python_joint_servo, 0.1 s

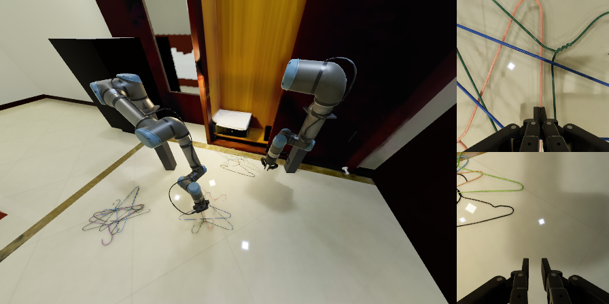R joints -304 -164 -122 14 84 -183, -232 -292 293, 10 4 -99, -51 -85 -8, 20. L joints -215 -199 -55 -12 91 28, -461 206 43, -5 -6 -100, -44 90 -3, 3. Camera -891 -8 1075, 73 2 -68, 3 -100 0
right.servo_j([-5.299, -2.865, -2.128, 0.238, 1.473, -3.189])
right.gripper.move(0.020)
left.servo_j([-3.752, -3.479, -0.967, -0.210, 1.587, 0.496])
left.gripper.move(0.003)

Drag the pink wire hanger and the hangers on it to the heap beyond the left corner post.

left.servo_j([-3.922, -3.469, -1.025, -0.157, 1.580, 0.502])
left.gripper.move(0.000)
